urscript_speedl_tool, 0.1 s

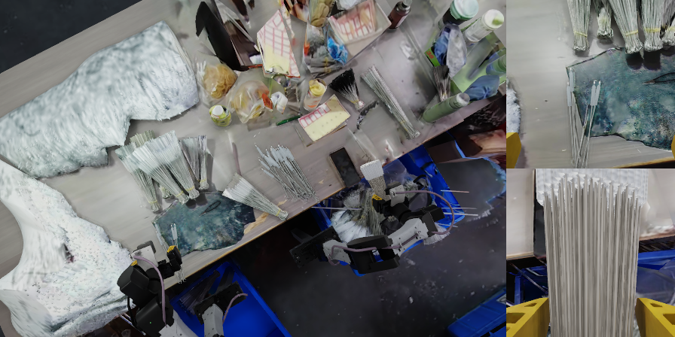R 500 1233 32, -29 74 61, 93 6 37, 54. L -316 1044 -170, -20 84 51, 93 1 36, 94. Camera 1341, 0 99 11, 100 0 0

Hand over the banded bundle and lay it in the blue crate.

speedl(in_tool([-0.250, 0.070, -0.063, -0.27, -0.17, -0.10]), a=5) # right
rq_move(218) # right
speedl(in_tool([-0.039, -0.016, -0.037, 0.08, -0.21, -0.21]), a=5) # left
rq_move(0) # left
